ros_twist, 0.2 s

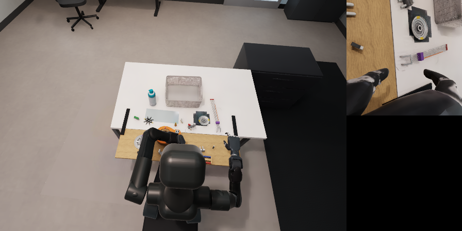R 428 -323 176, 62 32 -72, 77 -6 63, 48, tips -17 87 169, -16 156 178, -33 104 137, -39 104 115, -53 104 115. L 310 -97 26, 38 -33 -86, -92 -11 -36, 45, tips 42 102 149, 42 171 146, 50 116 106, 63 116 91, 86 113 82. Camera -88 29 1286, 52 3 -86, 8 -100 2

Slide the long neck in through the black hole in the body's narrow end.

right_twist: {linear: {x: 0.000, y: 0.000, z: 0.000}, angular: {x: 0.00, y: 0.00, z: 0.00}}
right_gripper: {position: 0.051}
right_thumb: {thumb_x: 0.000, thumb_y: 0.000, thumb_z: 0.000}
right_index: {index_x: 0.000, index_y: 0.000, index_z: 0.000}
right_middle: {middle_x: 0.000, middle_y: 0.000, middle_z: 0.000}
right_ring: {ring_x: 0.000, ring_y: 0.000, ring_z: 0.000}
right_little: {little_x: 0.000, little_y: 0.000, little_z: 0.000}
left_twist: {linear: {x: 0.005, y: -0.004, z: -0.012}, angular: {x: 0.00, y: 0.00, z: 0.00}}
left_gripper: {position: 0.050}
left_thumb: {thumb_x: 0.000, thumb_y: 0.000, thumb_z: 0.000}
left_index: {index_x: 0.000, index_y: 0.000, index_z: 0.000}
left_middle: {middle_x: 0.000, middle_y: 0.000, middle_z: 0.000}
left_ring: {ring_x: 0.000, ring_y: 0.000, ring_z: 0.000}
left_little: {little_x: 0.000, little_y: 0.000, little_z: 0.000}
